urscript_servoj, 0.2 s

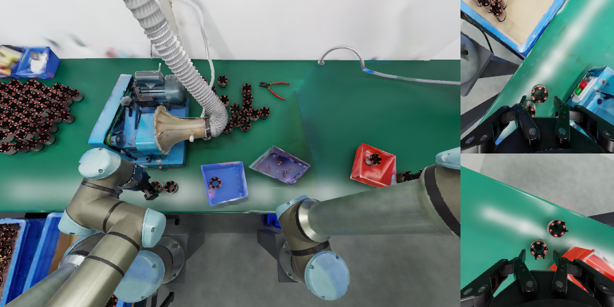R joints 18 -70 108 -129 -90 -91, 299 -739 70, 0 0 -100, -34 94 0, 66. L joints 73 -116 150 -125 -91 39, 263 310 71, 0 0 -100, 82 58 0, 66. Camera 150 6 788, 32 0 -95, 0 -100 0
servoj([0.3087, -1.2176, 1.8771, -2.2447, -1.5718, -1.5943]) # right
rq_move(62) # right
servoj([1.2778, -2.0208, 2.6264, -2.1835, -1.5804, 0.6768]) # left
rq_move(63) # left

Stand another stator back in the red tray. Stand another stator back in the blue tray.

servoj([0.3068, -1.2028, 1.8825, -2.2625, -1.5721, -1.5961]) # right
rq_move(63) # right
servoj([1.2861, -1.9943, 2.6428, -2.2254, -1.5804, 0.6849]) # left
